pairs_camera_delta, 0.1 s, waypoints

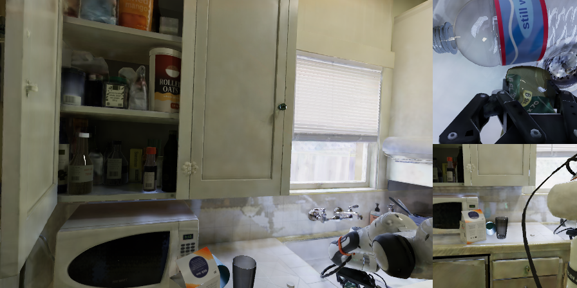R 641 711 1006, 1 97 24, -80 -13 58, 52. Camera 746, 4 -100 -1

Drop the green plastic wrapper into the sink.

position x=-3 y=+26 z=+9 rotation rx=+1.0 ry=-0.2 rz=+0.0 grip=-40
